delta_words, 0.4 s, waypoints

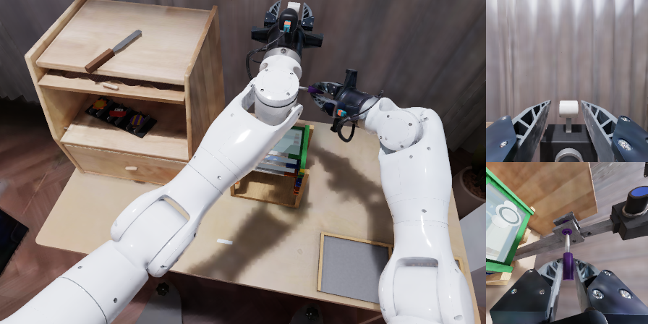R 189 558 591, -57 35 74, 10 -87 49, 15. L 109 383 661, 20 -14 97, 98 0 -20, 47. Camera 861, 0 83 56, 100 0 0

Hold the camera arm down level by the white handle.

R right 0 tipaway 0 close 15 L down 1 tipaway 0 close 11
